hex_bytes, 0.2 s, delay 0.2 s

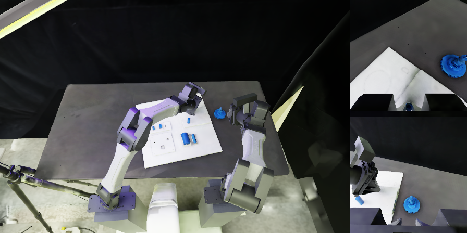R 251 786 538, -29 42 86, 95 0 32, 26. L 83 890 634, 45 71 55, 78 0 -63, 10. Camera 926, -1 83 56, 100 2 0

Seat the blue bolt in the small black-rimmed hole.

800800800800800800A498657FE6B3800819804FFF
